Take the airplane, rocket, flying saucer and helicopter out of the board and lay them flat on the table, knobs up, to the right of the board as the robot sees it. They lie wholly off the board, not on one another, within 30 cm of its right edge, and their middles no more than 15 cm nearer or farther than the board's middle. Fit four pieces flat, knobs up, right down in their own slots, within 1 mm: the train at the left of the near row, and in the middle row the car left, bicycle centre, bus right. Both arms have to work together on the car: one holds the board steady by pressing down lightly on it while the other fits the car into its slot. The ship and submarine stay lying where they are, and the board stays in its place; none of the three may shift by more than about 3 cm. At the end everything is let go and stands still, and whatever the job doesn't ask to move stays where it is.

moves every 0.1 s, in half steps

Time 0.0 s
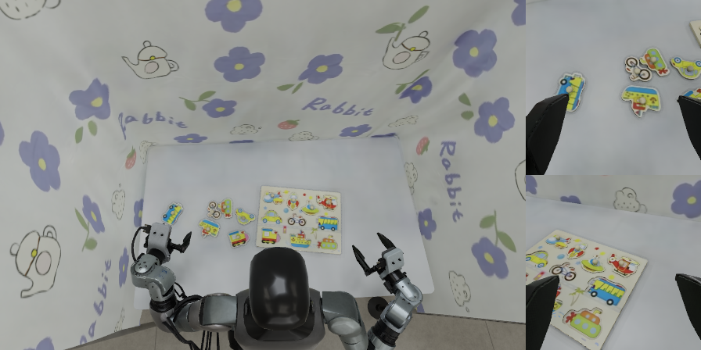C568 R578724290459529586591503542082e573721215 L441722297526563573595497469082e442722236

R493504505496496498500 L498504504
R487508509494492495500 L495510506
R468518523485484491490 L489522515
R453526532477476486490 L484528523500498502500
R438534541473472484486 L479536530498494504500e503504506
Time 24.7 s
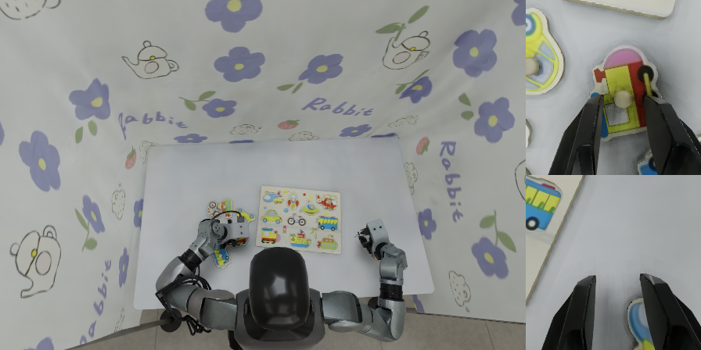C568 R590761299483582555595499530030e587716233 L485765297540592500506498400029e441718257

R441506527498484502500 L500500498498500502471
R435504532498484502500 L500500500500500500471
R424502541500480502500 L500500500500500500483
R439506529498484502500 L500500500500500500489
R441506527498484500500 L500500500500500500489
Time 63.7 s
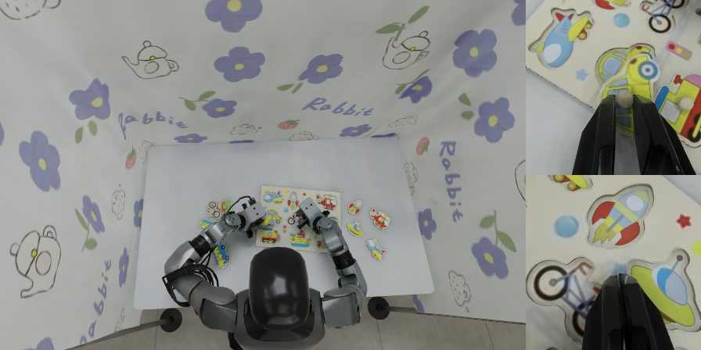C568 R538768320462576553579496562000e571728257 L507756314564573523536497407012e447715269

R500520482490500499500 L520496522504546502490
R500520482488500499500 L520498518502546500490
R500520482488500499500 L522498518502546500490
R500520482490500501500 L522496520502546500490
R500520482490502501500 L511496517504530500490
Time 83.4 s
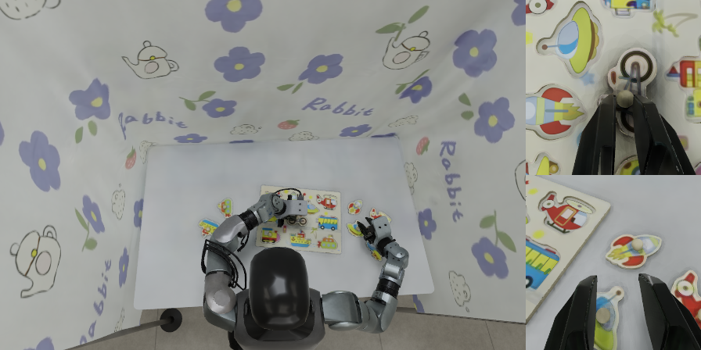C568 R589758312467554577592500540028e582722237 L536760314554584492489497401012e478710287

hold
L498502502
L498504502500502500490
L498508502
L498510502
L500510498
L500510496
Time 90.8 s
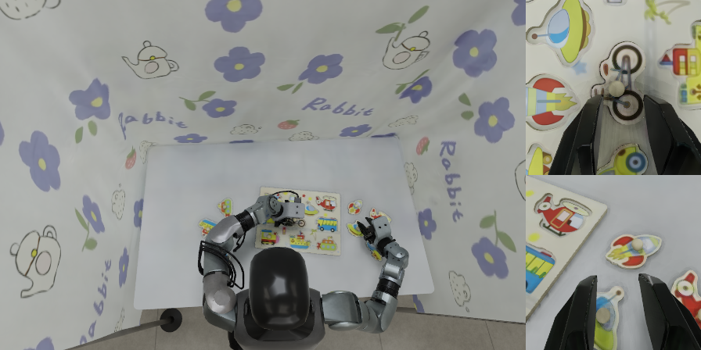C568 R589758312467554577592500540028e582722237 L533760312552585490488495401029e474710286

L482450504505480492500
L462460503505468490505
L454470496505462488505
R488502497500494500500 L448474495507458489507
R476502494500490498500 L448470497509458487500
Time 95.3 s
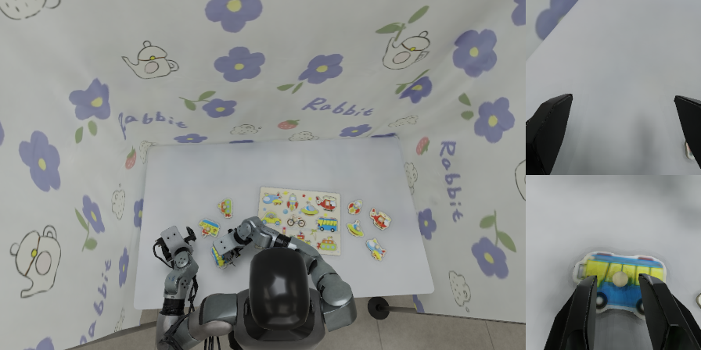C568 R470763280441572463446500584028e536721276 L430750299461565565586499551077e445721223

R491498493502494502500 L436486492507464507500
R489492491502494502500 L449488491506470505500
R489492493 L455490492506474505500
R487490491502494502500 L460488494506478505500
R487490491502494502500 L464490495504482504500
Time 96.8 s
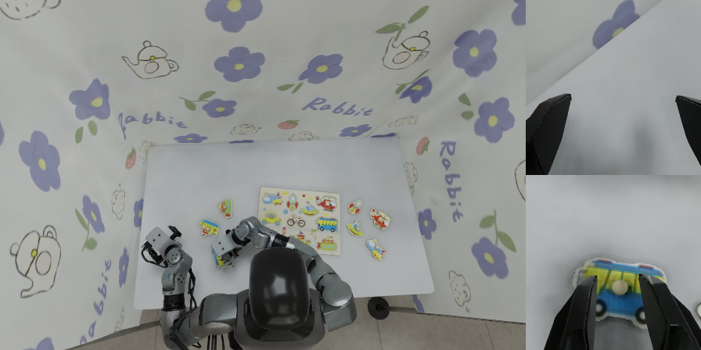C568 R469763279442572461444499583028e535720276 L418750297444563554569500573078e447725226

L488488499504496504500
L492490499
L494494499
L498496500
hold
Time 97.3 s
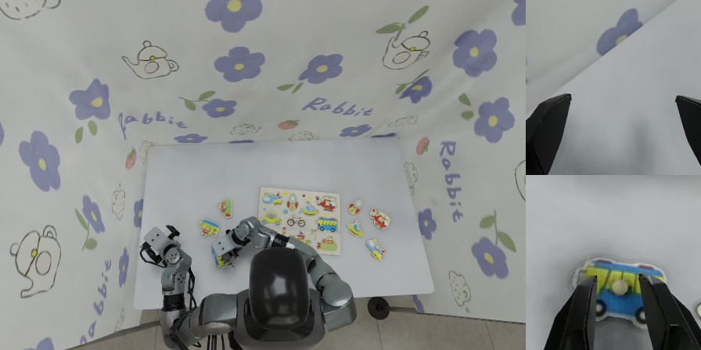C568 R469763279442572461444499583028e535720276 L416748297442561554568499574078e447725227

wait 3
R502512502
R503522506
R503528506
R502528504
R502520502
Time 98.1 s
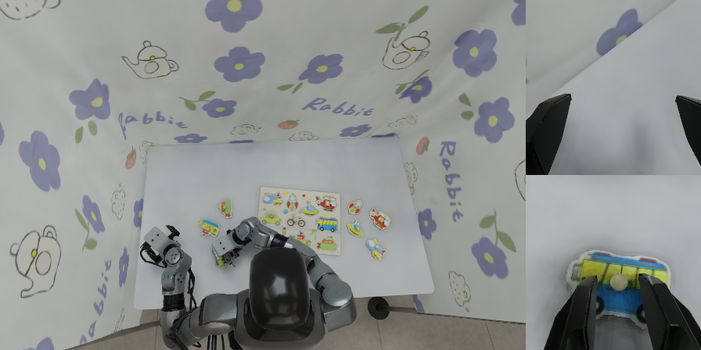C568 R469767279442571461444499583028e534720275 L416748297442561554568499574078e447725226

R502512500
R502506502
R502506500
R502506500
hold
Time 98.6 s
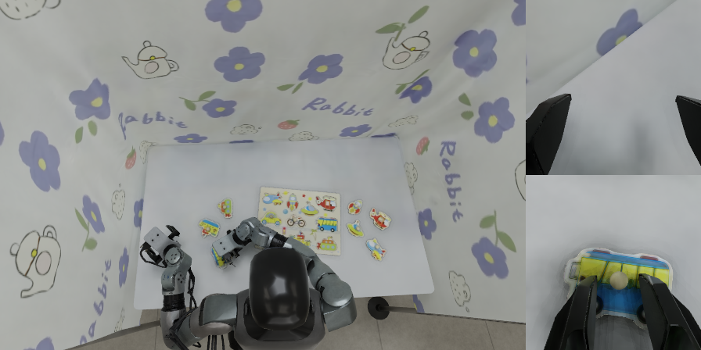C568 R469768279442571461444499583028e533720275 L416748297442561554568499574078e447725226

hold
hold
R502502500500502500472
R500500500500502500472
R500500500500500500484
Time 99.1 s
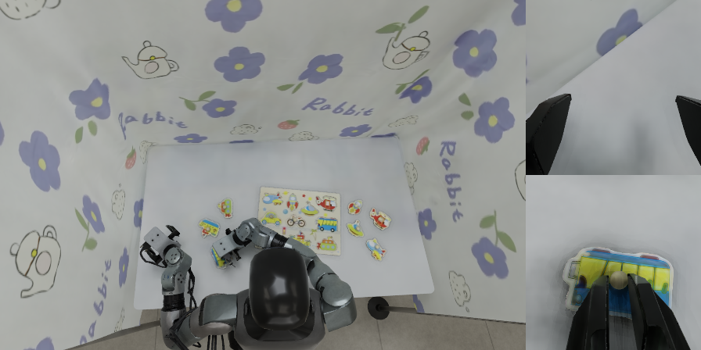C568 R469768279442571461444499583012e534721275 L416748297442561554568499574078e447725226

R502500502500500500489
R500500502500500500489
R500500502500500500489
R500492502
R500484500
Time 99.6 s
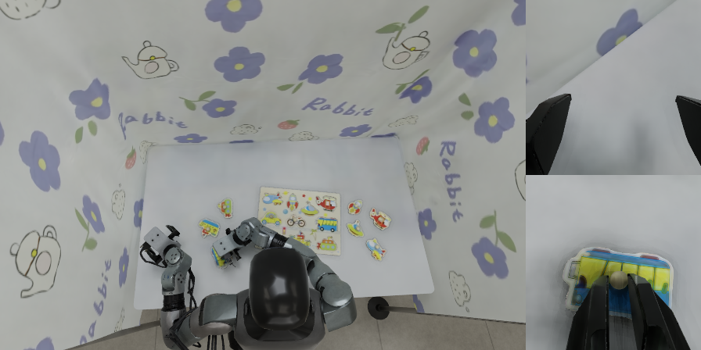C568 R469768279442572461444499583012e534721275 L416748297442561554568499574078e447725226

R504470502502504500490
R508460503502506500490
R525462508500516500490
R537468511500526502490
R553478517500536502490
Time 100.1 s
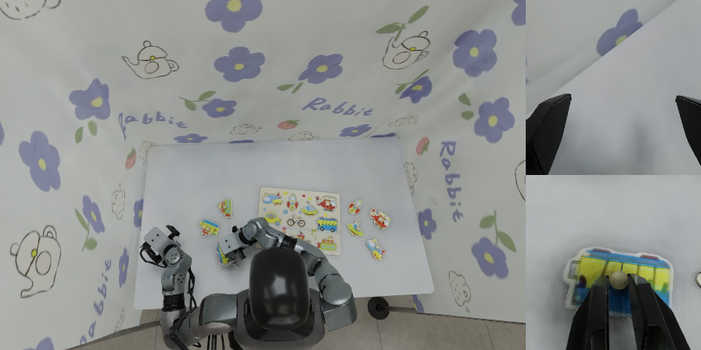C568 R474762281438572468454500589012e542723274 L416748297442561554568499574078e447725226

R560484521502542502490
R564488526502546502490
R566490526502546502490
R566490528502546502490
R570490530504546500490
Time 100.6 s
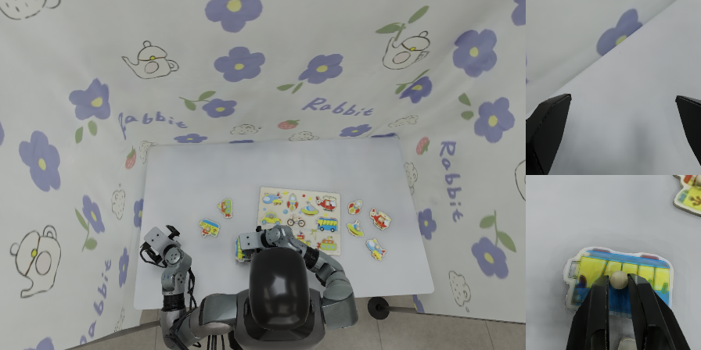C568 R488761285431572489485501599012e555729266 L416748297442561554568499574078e447725226

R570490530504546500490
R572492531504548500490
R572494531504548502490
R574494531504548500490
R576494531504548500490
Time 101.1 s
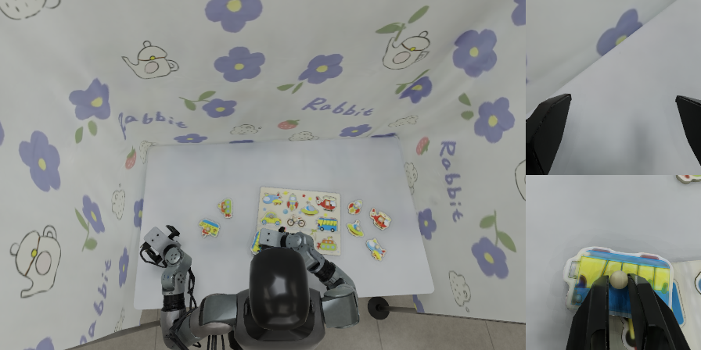C568 R501761290431571512517500599012e563732257 L416748297442561554568499574078e447725226

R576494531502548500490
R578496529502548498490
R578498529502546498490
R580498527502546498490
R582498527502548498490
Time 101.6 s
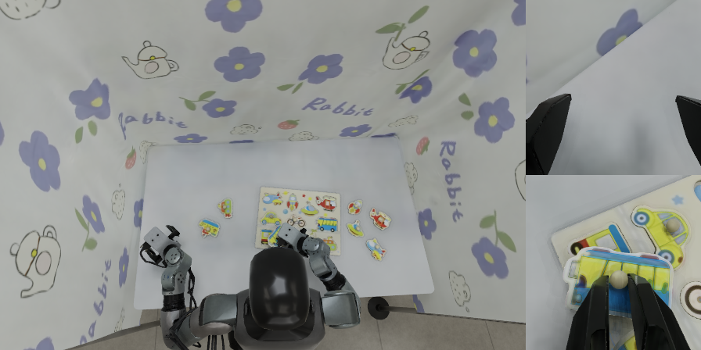C568 R516760296439571534550501587012e566733247 L416748297442561554568499574078e447725226

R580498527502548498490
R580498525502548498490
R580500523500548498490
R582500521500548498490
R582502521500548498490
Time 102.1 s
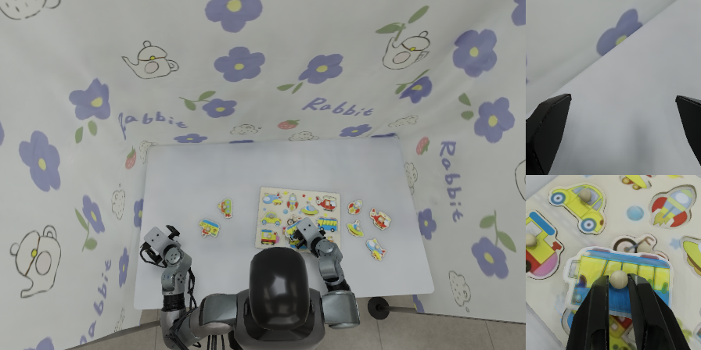C568 R532760302455571554577500564012e565734241 L416748297442561554568499574078e447725226

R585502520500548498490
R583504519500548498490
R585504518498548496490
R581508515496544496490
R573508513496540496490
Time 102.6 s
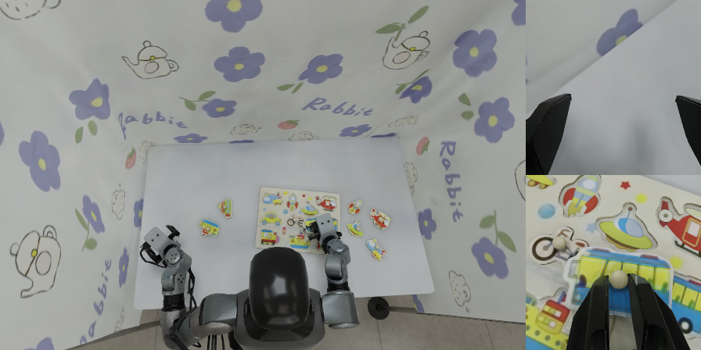C568 R549760309478571567595500531012e561735240 L416748297442561554568499574078e447725226

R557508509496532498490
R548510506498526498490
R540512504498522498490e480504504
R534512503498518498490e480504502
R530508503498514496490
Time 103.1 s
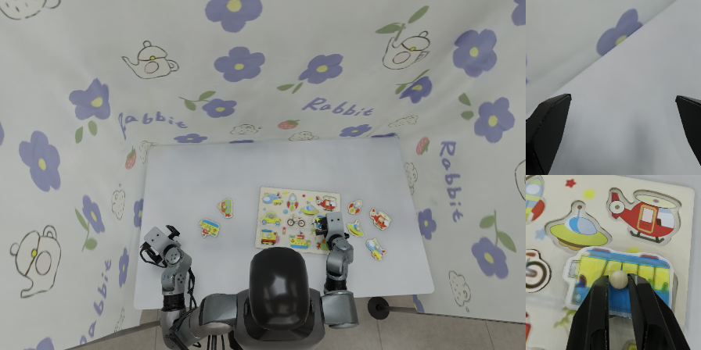C568 R558761312490571569599501513012e557736242 L416748297442561554568499574078e447725226

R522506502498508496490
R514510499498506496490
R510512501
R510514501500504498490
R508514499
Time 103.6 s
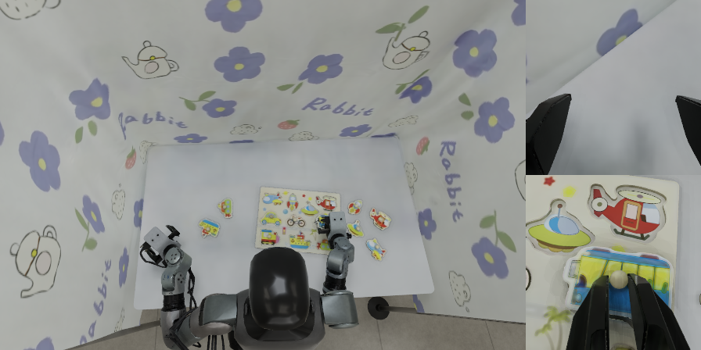C568 R561763312494572569600500508012e556736242 L416748297442561554568499574078e447725226

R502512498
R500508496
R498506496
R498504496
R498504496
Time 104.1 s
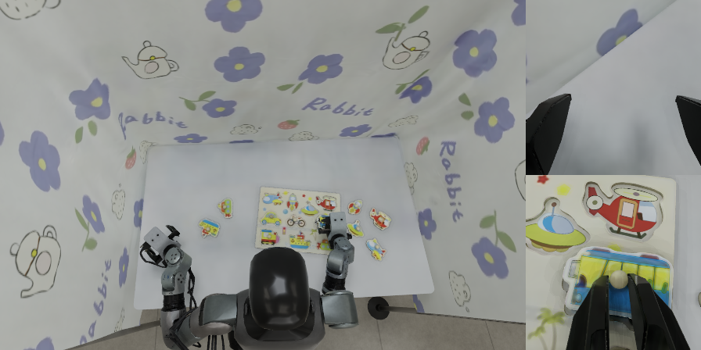C568 R561764312495571570600500507012e555736242 L416748297442561554568499574078e447725226

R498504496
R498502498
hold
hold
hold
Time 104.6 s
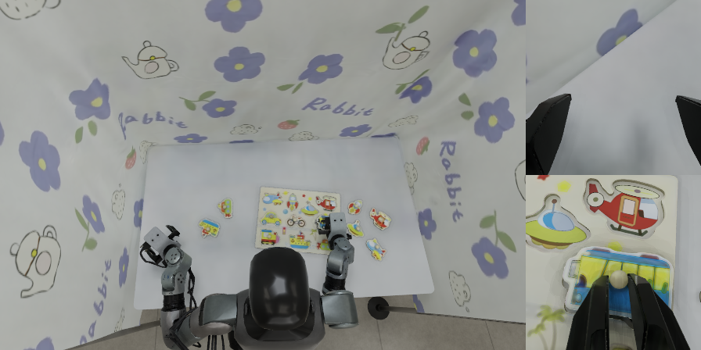C568 R561765312495572570600500508012e555736241 L416748297442561554568499574078e447725226

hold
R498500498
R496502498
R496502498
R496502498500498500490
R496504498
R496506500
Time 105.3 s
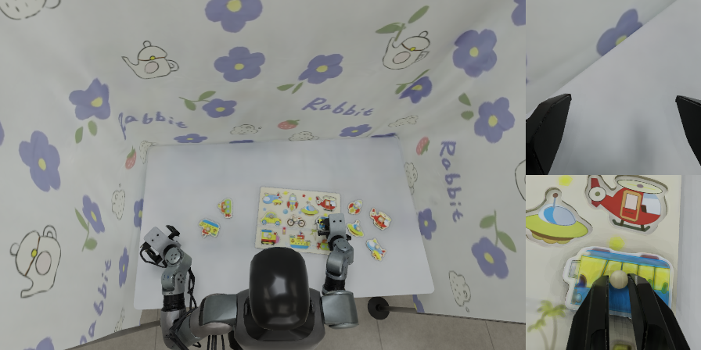C568 R561765311495572569600499508012e555736241 L416748297442561554568499574078e447725226

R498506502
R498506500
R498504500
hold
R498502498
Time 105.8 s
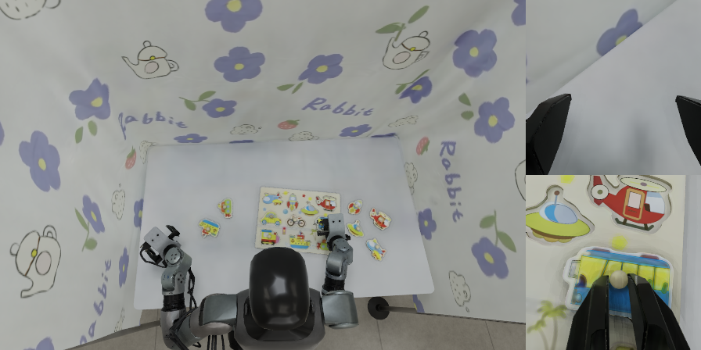C568 R560766311494572569600499509012e554736240 L416748297442561554568499574078e447725226

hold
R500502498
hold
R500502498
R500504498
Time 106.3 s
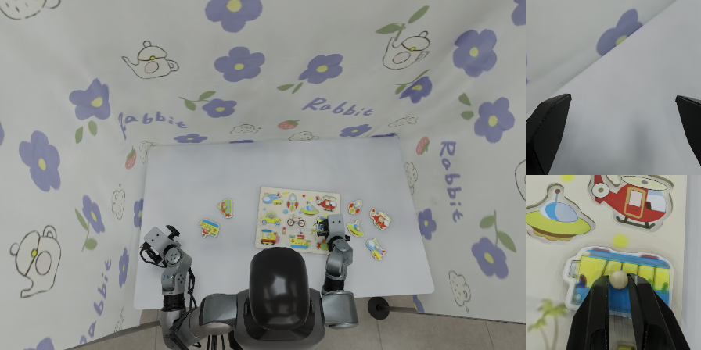C568 R560767311494572569600499509012e554736240 L416748297442561554568499574078e447725226

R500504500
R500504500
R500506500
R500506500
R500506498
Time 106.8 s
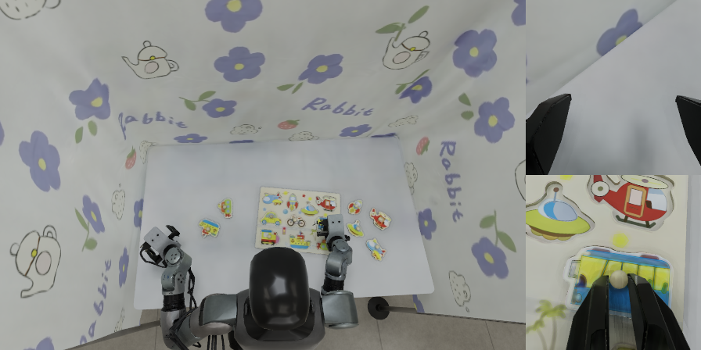C568 R560767311494572569600499509012e554736240 L416748297442561554568499574078e447725226

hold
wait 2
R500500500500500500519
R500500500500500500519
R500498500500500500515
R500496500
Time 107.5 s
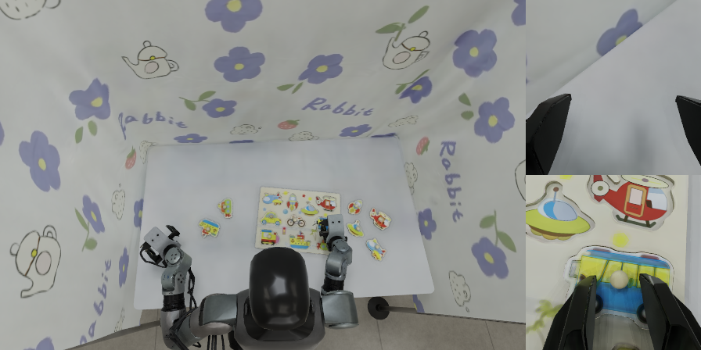C568 R560767311494572569600499509029e554736240 L416748297442561554568499574078e447725226

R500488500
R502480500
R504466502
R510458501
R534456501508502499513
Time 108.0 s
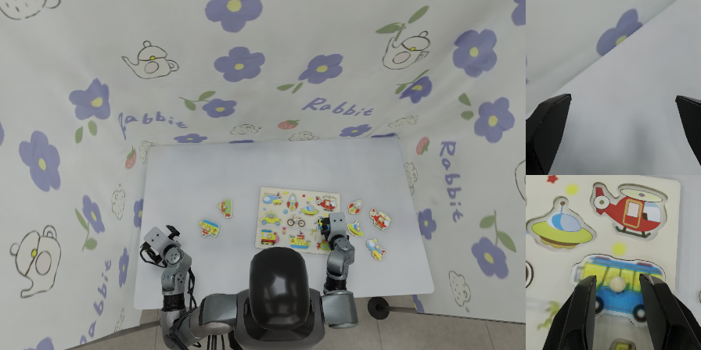C568 R561762311493571570600500510032e557736241 L416748297442561554568499574078e447725226

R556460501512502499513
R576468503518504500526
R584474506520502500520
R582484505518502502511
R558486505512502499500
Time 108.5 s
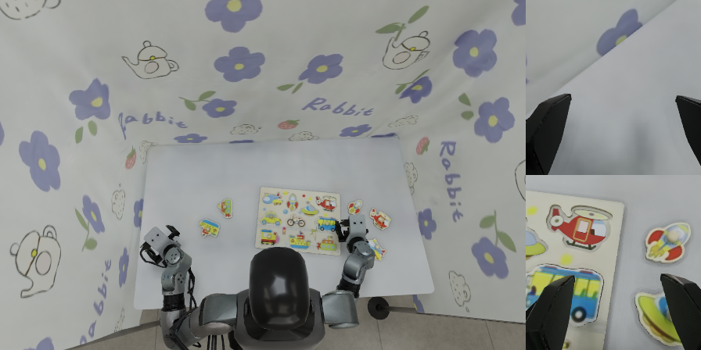C568 R575757312494563577600500508060e562735239 L416748297442561554568499574078e447725226

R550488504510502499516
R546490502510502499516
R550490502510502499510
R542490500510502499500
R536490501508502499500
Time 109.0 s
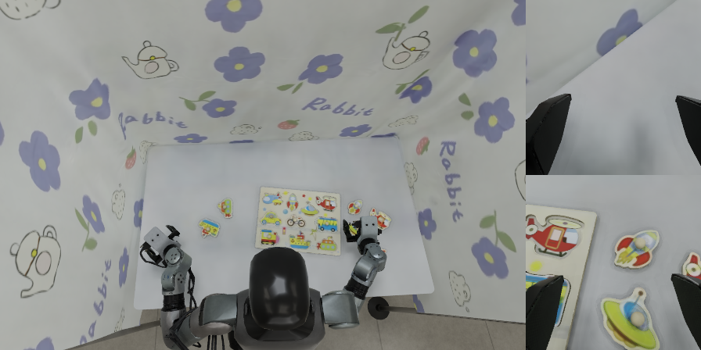C568 R584756313494558581600500507076e564734239 L416748297442561554568499574078e447725226

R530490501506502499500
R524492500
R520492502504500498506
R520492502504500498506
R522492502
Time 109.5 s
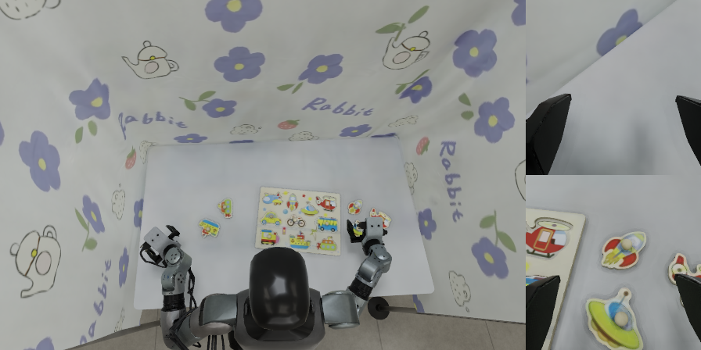C568 R587755313494556582600500507081e566734239 L416748297442561554568499574078e447725226

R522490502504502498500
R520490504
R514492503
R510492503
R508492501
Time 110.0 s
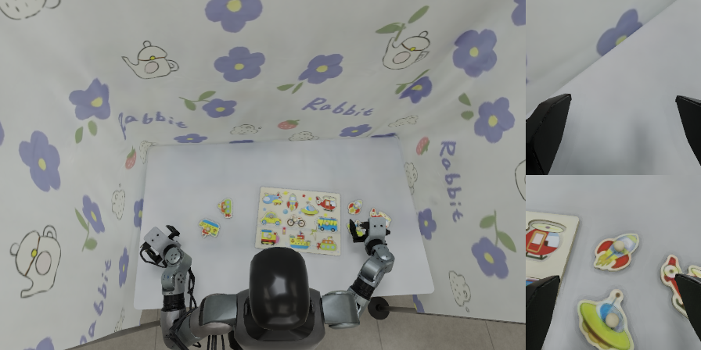C568 R589755313495555583600500506081e566733239 L416748297442561554568499574078e447725226

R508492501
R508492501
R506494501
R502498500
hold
